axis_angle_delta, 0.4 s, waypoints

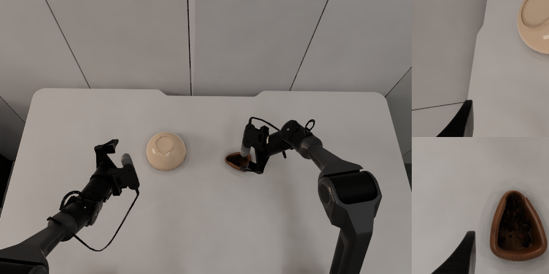R 405 -141 90, 7 51 -86, 97 -22 -5, 87. L 370 237 179, 81 -17 -56, -59 -18 -79, 88. Camera 24 14 1043, 42 -3 -91, -2 -100 2

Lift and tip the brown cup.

right position: 0.7 -0.2 -0.9; rotation: -0.57 -0.72 0.39 2.5; gripper: 8.8
left position: 0.3 -0.2 2.4; rotation: -0.39 -0.92 0.07 4.2; gripper: 8.8
